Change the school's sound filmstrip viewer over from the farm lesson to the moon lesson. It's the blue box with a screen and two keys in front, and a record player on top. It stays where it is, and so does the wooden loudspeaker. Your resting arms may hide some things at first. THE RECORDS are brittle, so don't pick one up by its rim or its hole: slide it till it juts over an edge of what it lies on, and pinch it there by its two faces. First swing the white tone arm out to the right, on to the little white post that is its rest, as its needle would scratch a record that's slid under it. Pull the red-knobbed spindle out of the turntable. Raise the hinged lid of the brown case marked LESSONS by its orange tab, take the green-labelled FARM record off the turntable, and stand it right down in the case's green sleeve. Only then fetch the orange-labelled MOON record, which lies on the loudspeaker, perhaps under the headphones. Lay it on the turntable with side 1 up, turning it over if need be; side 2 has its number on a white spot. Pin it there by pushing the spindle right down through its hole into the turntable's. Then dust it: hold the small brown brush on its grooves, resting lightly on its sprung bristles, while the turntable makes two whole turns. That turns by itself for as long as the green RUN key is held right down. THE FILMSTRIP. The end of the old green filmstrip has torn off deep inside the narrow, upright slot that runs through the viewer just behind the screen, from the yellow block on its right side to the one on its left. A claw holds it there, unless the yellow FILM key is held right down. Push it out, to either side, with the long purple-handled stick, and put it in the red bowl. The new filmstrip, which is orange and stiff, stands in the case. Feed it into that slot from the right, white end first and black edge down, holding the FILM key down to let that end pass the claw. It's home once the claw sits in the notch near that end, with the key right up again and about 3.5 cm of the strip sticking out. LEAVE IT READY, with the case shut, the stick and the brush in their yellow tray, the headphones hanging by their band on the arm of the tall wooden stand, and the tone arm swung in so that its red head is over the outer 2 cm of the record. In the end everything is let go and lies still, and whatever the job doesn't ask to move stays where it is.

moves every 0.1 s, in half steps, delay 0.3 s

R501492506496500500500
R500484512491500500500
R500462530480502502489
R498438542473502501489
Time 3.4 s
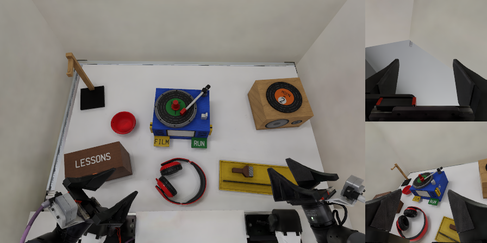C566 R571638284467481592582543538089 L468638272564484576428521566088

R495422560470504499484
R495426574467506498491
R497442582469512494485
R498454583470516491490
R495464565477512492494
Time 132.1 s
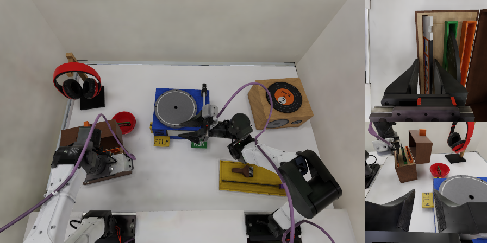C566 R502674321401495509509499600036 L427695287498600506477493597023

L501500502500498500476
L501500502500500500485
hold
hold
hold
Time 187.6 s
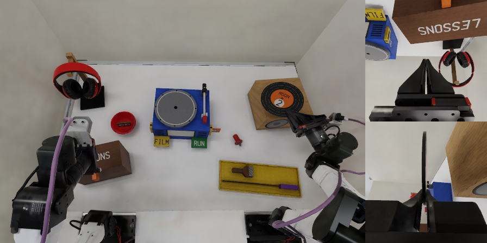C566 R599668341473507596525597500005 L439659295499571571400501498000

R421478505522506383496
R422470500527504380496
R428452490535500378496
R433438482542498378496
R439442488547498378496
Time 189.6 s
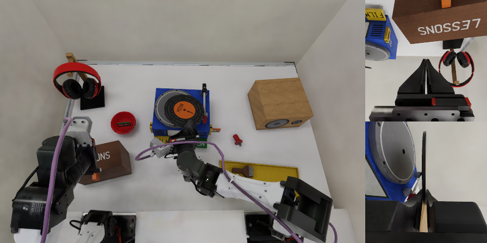C566 R507673328478513597508401515005 L439659295499571571400501498000

R493502499514514504496
R499508503512510509496
R499504503509508511496
R498502501507506512496
R500492500507504512496
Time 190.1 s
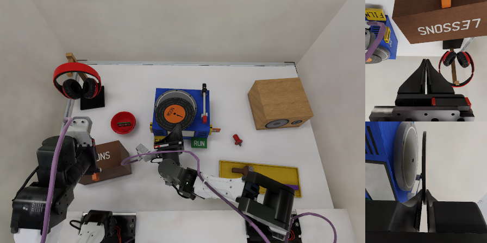C566 R499680327485508599493400507005 L439659295499571571400501498000

R500488500506504510496
R498488501506502510496
R500490500505502509496
R500490500504502507496
R500492500504502507496
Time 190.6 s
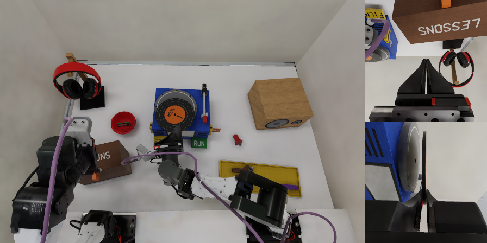C566 R499682327487506599495400505005 L439659295499571571400501498000

R500494500503502505496
R498496501
hold
R498496501
R498496501
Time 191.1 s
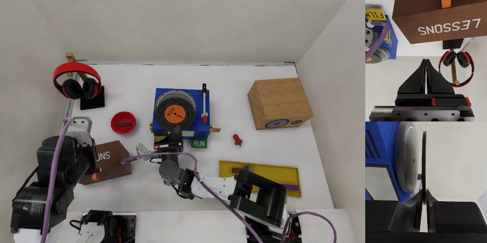C566 R499681327487504599498400504005 L439659295499571571400501498000

R497496499
R497496499
R498496501
R498496501
R498496501
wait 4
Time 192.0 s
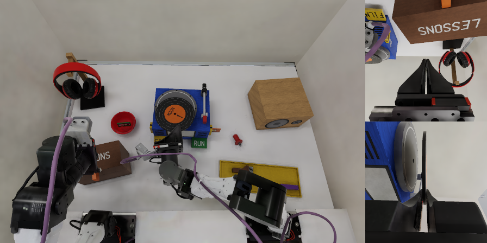C566 R499681327488503599499400503005 L439659295499571571400501498000

R500504500
R500508500
R500520500
R500528500
R501528497
R501528497
R503524498
R503524498
R505528497
R505528497
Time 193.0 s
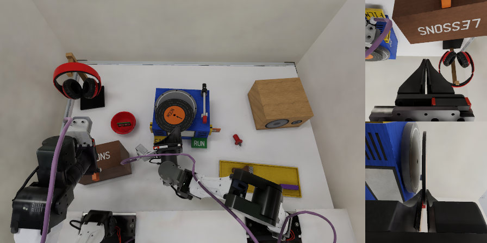C566 R499684327488504599498400503005 L439659295499571571400501498000

R505524497
R505522497
R507520496
R507518496
R507516496
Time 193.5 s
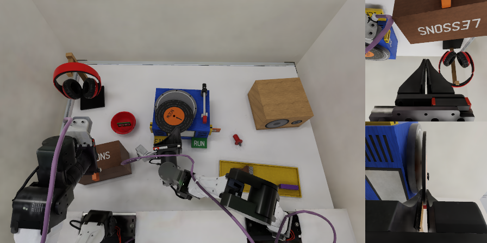C566 R498686327488503599499400503005 L439659295499571571400501498000

R507516496
R507516496
R507516496
R507516496
R507514496
